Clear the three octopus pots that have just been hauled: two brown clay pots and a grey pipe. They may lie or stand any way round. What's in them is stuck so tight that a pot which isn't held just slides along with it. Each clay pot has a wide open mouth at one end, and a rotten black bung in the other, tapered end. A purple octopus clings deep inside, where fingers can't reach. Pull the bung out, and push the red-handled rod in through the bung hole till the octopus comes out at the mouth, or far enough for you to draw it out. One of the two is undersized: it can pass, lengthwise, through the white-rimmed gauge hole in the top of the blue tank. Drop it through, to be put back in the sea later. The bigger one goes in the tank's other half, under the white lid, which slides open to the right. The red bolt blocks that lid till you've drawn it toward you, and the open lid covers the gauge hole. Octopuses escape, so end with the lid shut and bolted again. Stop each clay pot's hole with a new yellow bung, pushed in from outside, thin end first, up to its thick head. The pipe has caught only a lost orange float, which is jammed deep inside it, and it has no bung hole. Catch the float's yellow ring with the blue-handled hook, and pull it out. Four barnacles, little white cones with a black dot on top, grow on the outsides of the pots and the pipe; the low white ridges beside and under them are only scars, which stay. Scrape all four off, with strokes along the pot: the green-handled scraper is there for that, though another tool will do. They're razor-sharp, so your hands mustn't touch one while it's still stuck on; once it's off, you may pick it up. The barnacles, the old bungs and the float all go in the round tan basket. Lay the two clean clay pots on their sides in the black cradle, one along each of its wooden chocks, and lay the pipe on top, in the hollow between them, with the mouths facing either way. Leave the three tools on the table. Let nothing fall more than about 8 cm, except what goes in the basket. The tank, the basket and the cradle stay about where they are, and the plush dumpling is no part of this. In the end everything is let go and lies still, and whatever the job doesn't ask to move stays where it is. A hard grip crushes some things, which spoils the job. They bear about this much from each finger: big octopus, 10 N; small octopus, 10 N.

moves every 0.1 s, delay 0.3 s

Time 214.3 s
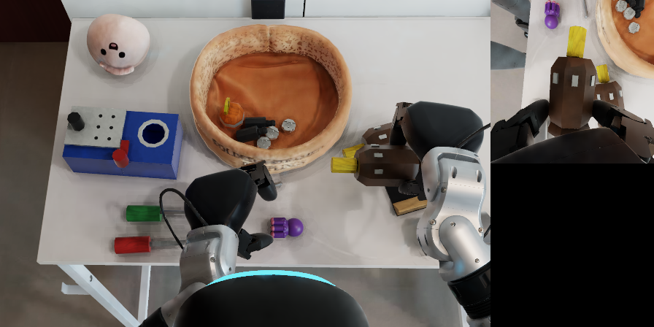C566 R545687333475597497490501599048e566667271 L503700320554584503513489598043e459681265

R503500500
R503499500
R503499500
hold
hold
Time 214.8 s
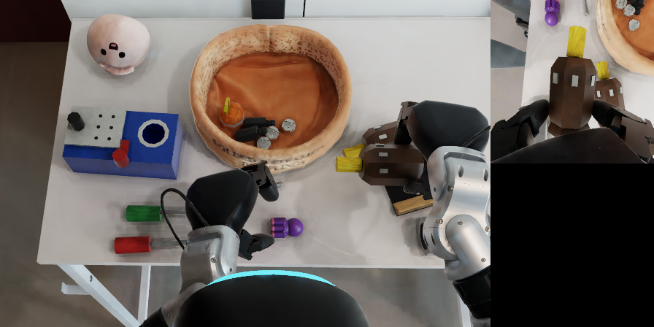C566 R547687333475597497490501599048e566667270 L503700319554584502514489598043e459681265

hold
hold
L507507500
L514514500
L514519499
L509520499
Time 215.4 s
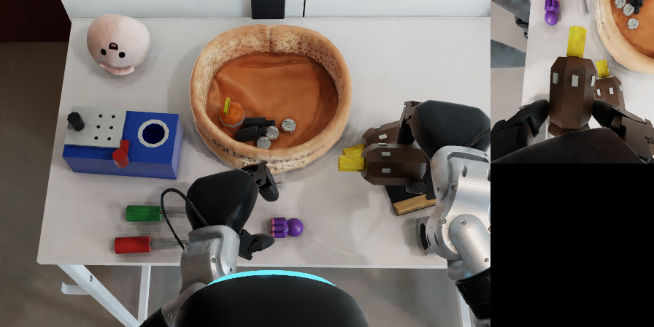C566 R547686333474597497490501600048e567667270 L503700319554584502514488598043e459681265

L506518500
L506517501
L503511501
L501506500
L500501500500500500495
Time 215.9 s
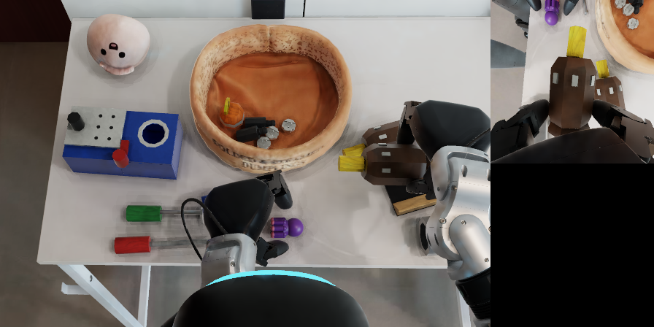C566 R547686333474597497490501600048e567667270 L508708319554584502514489598043e463682264

L500501500499500500495
L500501500499500500493
L500501500499500500493
L500500500499500500493
L500500500500500500493
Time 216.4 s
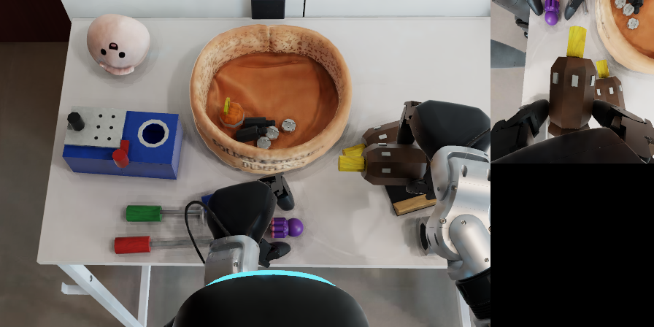C566 R547686333474597497490501600048e567667270 L509710319554584503514488598043e464682263

L500499500500500500493
L501499500500500500493
L501499500500500500493
L501499500501500500493
L501499500501500500493
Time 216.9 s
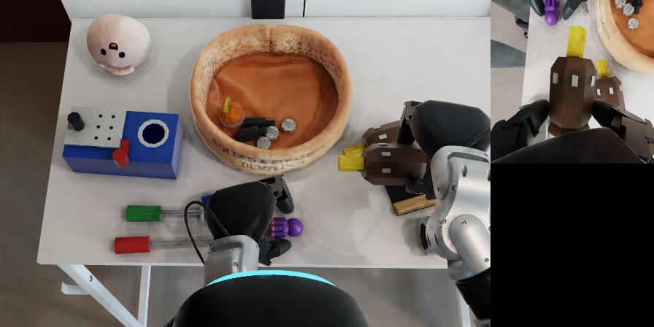C566 R547686333474597497490501600048e567667270 L508710319554584502513490599033e464682264

L500499501501500500493
L500499500501500500493
L500499500501500500493
L500500500500500500495
L499501500500500500495
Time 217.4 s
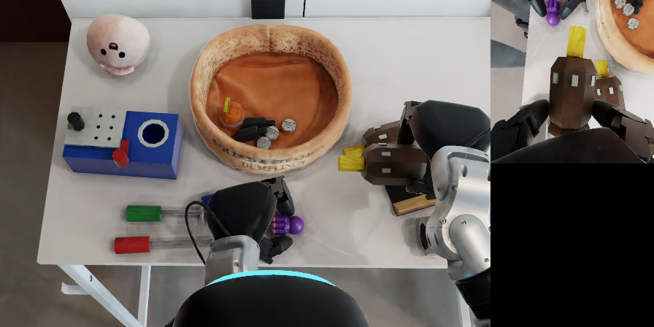C566 R547686333474597497490501600048e567667270 L509710319554584502513490599026e464682264

L499501500500500500507
hold
L495491500
L493481500
L487468501
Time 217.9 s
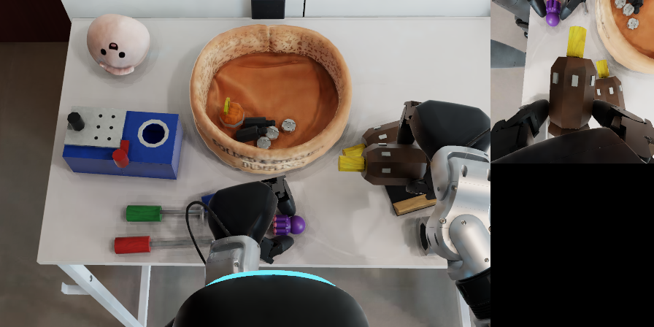C566 R547686333474597497490501600048e567667270 L509710319554584502514489598026e464682264

L484461502
L480461504
L480464504
L486478503
L493489502
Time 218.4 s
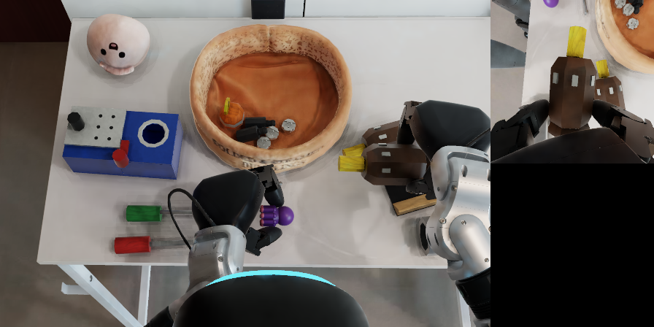C566 R547686333474597497490501600048e567667270 L504700320554584502514489598026e460681266

L497497502
L497498502
L497498502
L497498503
L498499502
